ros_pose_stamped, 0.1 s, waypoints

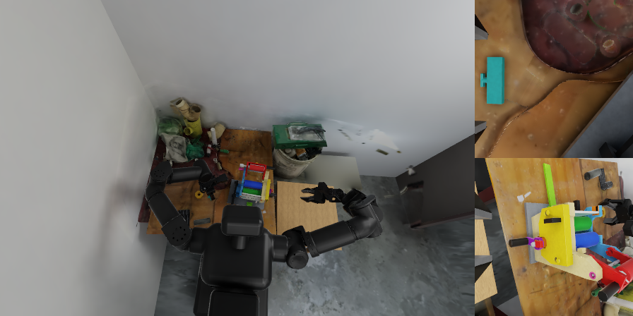R 339 -371 222, 14 76 -63, 98 -19 0, 37. L 343 210 64, -4 1 -100, -84 -54 3, 79. Camera -85 14 1424, 47 2 -88, 9 -100 2
right_pose: {position: {x: 0.3390, y: -0.3710, z: 0.2224}, orientation: {x: -0.697, y: -0.574, z: -0.330, w: 0.275}}
right_gripper: {position: 0.0372}
left_pose: {position: {x: 0.3428, y: 0.2101, z: 0.0644}, orientation: {x: 0.877, y: -0.480, z: -0.021, w: 0.008}}
left_gripper: {position: 0.0790}

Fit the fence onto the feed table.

right_pose: {position: {x: 0.3393, y: -0.3711, z: 0.2228}, orientation: {x: -0.699, y: -0.572, z: -0.332, w: 0.271}}
right_gripper: {position: 0.0385}
left_pose: {position: {x: 0.3423, y: 0.2104, z: 0.0567}, orientation: {x: 0.875, y: -0.484, z: -0.020, w: 0.008}}
left_gripper: {position: 0.0800}
